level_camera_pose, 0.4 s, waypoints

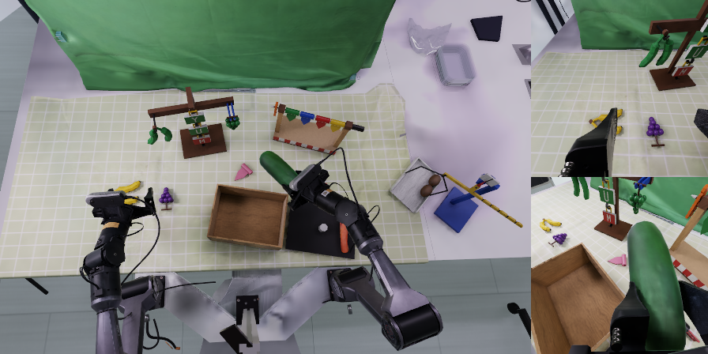R 127 867 267, -54 64 55, 72 0 70, 51. L -319 853 220, -3 57 82, 100 0 4, 97. Camera 1045, 5 95 30, 100 -6 0
R532717317446564555572500570051 L420713305497557582600500504097

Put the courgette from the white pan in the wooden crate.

R512717298441579517528500596040 L420713305497557582600500504099
